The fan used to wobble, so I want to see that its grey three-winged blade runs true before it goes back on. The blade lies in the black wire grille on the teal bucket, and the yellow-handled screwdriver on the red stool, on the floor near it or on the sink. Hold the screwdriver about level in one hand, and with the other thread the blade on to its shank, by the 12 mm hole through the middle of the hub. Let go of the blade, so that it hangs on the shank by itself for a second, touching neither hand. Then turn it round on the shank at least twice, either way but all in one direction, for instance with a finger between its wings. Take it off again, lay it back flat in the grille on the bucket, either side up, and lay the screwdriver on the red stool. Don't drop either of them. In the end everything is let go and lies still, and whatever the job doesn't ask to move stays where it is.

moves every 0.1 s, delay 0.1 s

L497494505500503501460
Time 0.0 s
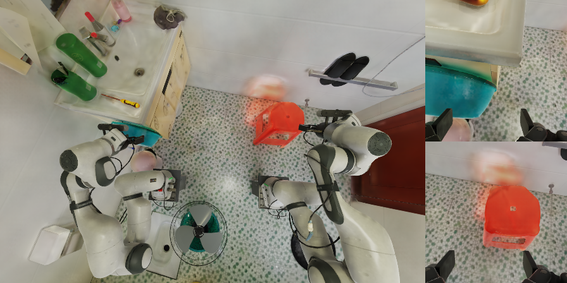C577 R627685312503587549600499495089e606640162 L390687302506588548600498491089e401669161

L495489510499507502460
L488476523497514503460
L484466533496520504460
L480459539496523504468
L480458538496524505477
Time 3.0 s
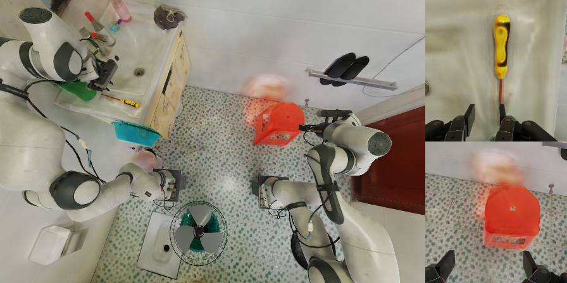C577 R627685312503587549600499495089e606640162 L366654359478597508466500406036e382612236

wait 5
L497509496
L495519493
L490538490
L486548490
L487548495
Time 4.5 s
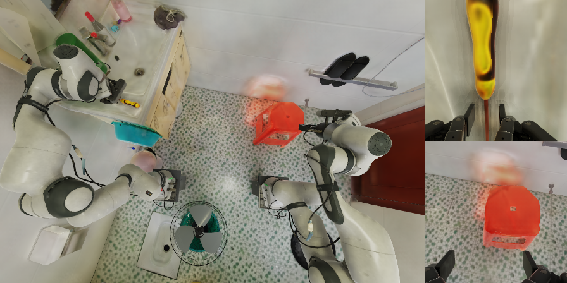C577 R627685312503587549600499495089e606640162 L359679355478597508466500406036e377613230

L499506501
L499502501
hold
hold
R497500501499499501463 L500500500501500500463
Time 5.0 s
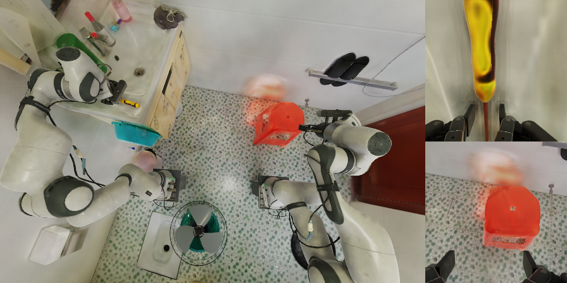C577 R627685312503587549600499495089e607639162 L359681356478597508466500406036e377613230

R494499501498498502463 L500500500501500500463
R485498503496495505465 L500500499500500500466
R479497504494493507476 L500500499500500500476
R472496506491490509486 L500500500500500500485
R470495507490489510495 L500500500500500500494
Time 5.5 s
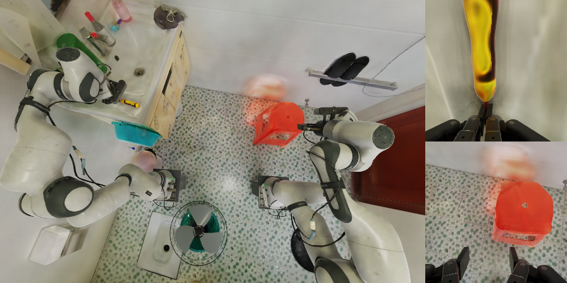C577 R617684313488591539599510507052e614633169 L359681356478597508466500406006e377613230

R468495507490489511500 L501493500500500500494
R468495506490489510500 L502486499500500500494
R468495506490489510500 L504468498
R468494507490489510500 L505456497
R469495507490489511500 L507449497500500499494
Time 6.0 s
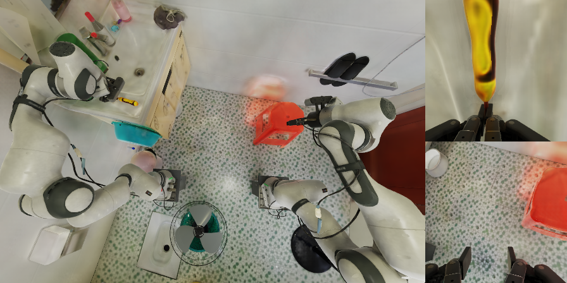C577 R602682316468593520594528521052e622624183 L360670355477597509467501406006e377614229

R468495506490489511500 L509451496501499499494
R469494506491489511500 L527473491505498499494
R469494507491489510500 L545493484509498498494
R468495507490489510500 L557509479512498498494
R468495507490489510500 L552509479513497498494
